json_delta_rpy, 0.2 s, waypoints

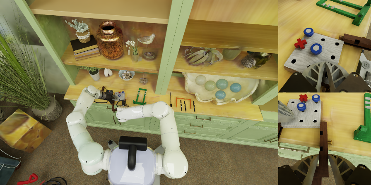R 498 127 28, 61 8 -79, 12 -99 0, 15. L 588 218 23, 32 -62 -71, -89 -45 0, 0. Camera -100 -33 1222, 54 3 -84, 7 -100 1

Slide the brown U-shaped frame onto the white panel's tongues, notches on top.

{"right": {"position": {"x": 3.2, "y": 1.0, "z": 0.0}, "rotation": {"roll": 0.0, "pitch": 0.1, "yaw": 0.0}, "grip": 0.00}, "left": {"position": {"x": -0.1, "y": 0.1, "z": 0.1}, "grip": 0.01}}
